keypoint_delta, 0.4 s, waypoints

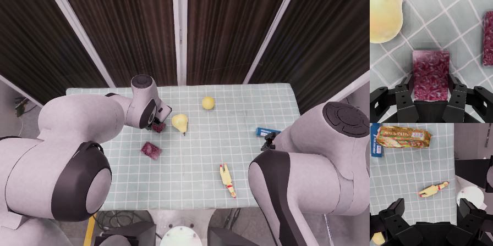R 244 604 119, -1 100 -2, -6 -2 -100, 85. L -148 875 373, -2 100 -3, -56 -3 -83, 52. Camera 902, 0 92 39, 100 0 0

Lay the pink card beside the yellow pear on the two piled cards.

L488490416511503518497497498
